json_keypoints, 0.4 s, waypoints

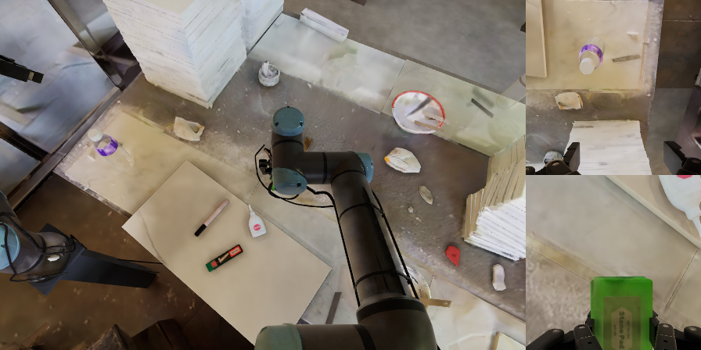R 582 -16 64, 0 1 -100, -49 87 0, 54. L 379 562 413, 47 1 -88, -2 100 0, 87. Camera 226 -151 907, 36 20 -91, 49 -87 0
{"right": {"points": [581.4, -16.5, 183.5, 600.0, -48.1, 63.4, 563.4, 16.5, 63.6]}, "left": {"points": [322.3, 561.2, 518.3, 377.9, 615.7, 412.4, 380.4, 508.5, 412.8]}}

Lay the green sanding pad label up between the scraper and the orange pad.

{"right": {"points": [704.6, -108.5, 156.6, 705.0, -125.3, 36.5, 704.1, -90.9, 36.6]}}
